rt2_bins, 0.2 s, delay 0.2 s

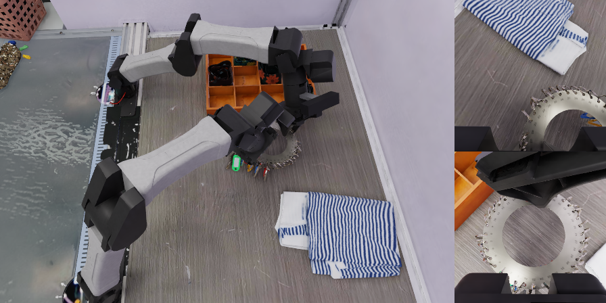R 373 -15 102, 34 31 -89, 65 -76 -2, 11. L 490 66 95, 15 -56 -81, -90 -42 13, 27. Camera 291 -361 832, 3 45 -89, 100 -7 0

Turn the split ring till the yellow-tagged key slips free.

0 129 128 128 128 128 128 214 128 128 128 128 128 128 255
